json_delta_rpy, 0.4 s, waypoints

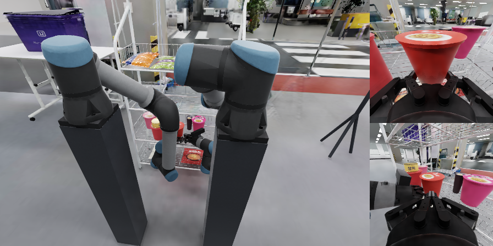R 479 -16 -436, 68 68 -26, 71 -71 -1, 1. L 551 64 -511, 90 -16 -41, -17 -98 -1, 77. Camera -466 -144 323, 82 12 -57, 14 -99 0

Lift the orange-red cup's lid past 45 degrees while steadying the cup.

{"right": {"position": {"x": 2.2, "y": 4.0, "z": 0.8}, "rotation": {"roll": 0.0, "pitch": -0.1, "yaw": 0.1}, "grip": 0.00}, "left": {"position": {"x": -4.5, "y": -0.7, "z": 1.9}, "rotation": {"roll": -0.5, "pitch": 0.0, "yaw": -1.1}, "grip": 0.44}}
